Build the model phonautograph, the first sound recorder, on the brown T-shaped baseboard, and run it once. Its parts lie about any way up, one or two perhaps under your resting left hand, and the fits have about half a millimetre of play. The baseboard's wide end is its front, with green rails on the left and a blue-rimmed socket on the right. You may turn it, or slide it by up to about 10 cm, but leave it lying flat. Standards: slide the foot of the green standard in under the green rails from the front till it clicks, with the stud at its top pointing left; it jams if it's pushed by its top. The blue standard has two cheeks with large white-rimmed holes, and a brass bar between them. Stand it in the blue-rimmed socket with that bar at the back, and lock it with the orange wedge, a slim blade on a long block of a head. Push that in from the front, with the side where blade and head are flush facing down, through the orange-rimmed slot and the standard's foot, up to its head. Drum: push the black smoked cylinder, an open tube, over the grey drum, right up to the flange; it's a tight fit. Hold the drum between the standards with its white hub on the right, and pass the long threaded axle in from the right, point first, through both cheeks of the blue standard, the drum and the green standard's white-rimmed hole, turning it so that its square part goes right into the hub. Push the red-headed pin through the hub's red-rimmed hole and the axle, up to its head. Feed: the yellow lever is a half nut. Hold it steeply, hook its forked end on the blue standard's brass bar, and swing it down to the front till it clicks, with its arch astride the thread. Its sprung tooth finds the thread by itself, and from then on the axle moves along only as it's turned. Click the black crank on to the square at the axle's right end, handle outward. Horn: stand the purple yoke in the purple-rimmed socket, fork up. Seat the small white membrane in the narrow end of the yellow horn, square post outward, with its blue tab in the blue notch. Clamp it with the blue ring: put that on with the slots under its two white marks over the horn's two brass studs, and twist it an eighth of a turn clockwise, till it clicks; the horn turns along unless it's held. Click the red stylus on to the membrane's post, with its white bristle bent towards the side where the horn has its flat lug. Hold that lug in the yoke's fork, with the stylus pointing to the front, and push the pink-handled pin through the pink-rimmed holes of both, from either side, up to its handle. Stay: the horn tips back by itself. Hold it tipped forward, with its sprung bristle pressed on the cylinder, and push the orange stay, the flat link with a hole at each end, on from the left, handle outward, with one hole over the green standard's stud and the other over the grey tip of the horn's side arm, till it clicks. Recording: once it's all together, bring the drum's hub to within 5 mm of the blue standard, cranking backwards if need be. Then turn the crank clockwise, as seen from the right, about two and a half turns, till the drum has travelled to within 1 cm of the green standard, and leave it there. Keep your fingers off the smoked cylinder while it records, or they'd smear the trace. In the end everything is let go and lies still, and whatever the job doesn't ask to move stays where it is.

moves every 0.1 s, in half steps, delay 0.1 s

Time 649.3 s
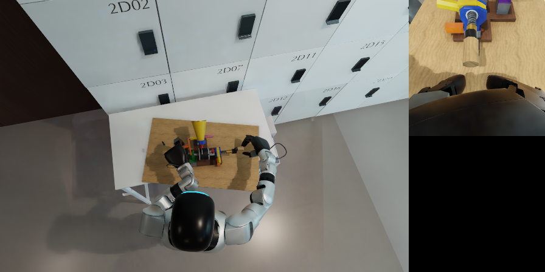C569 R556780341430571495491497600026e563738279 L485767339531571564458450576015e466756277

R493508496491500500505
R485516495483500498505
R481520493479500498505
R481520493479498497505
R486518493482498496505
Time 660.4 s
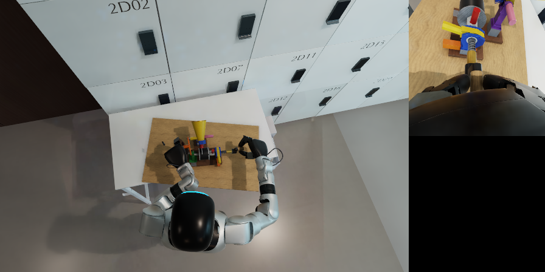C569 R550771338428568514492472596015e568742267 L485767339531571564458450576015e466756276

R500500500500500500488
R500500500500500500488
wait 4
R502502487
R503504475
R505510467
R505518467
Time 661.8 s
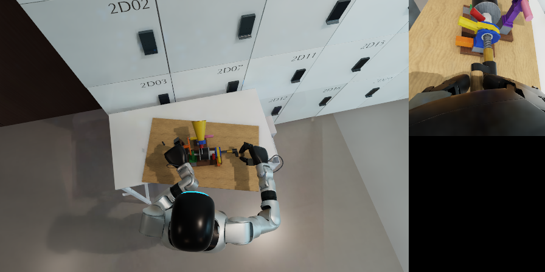C569 R551775332428568514492471595015e569744261 L485767339531571564458450576015e466756276

R501526494
R502530496
R501520498
R501516503
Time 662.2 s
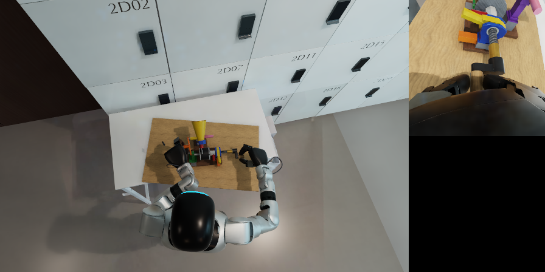C569 R551779331428568514491472596015e568745261 L485767339531571564458450576015e466756276

R500514504
R501518507
R501516507
R502514505
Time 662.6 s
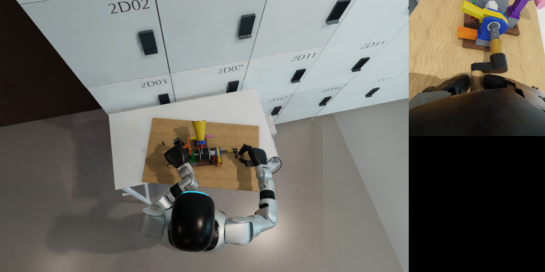C569 R551782332428568513491472596015e567745263 L485767339531571564458450576015e466756276

R501508503
R502504501
hold
hold
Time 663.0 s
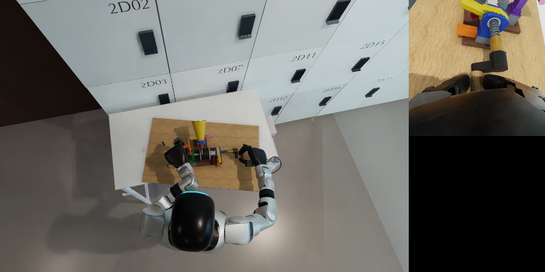C569 R551783332428568513491472596015e567745264 L485767339531571564458450576015e466756276

R499490493
R500476487
R497462488
R495456496
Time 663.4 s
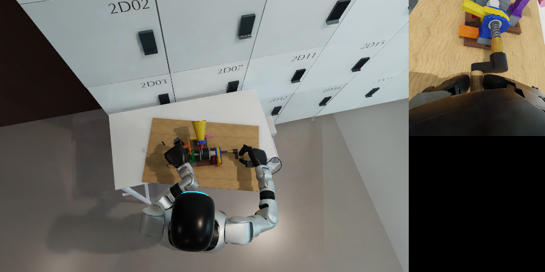C569 R552781331429569514491472595015e568745262 L485767339531571564458450576015e466756276

R496458505
R497460512
R497466521
R496468527
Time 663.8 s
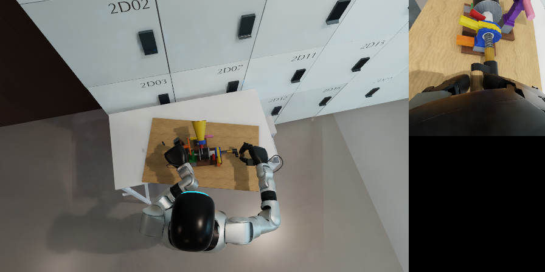C569 R551775332429569514491472595015e569743261 L485767339531571564458450576015e466756276

R496478531
R495488533
R495500533
R494506535
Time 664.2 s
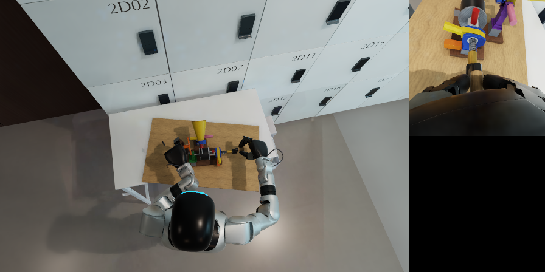C569 R550771338428568514492471595015e568742267 L485767339531571564458450576015e466756276

R495516533
R494520530
R496528522
R497534519
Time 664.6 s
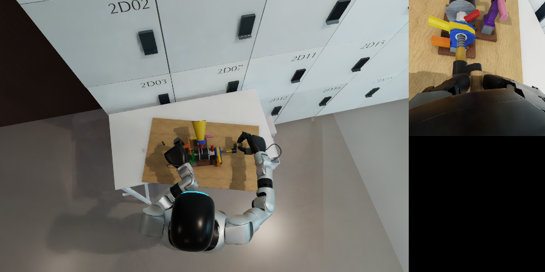C569 R549773344428568514492472596015e564742273 L485767339531571564458450576015e466756276

R497538510
R501542503
R499538493
R498538486
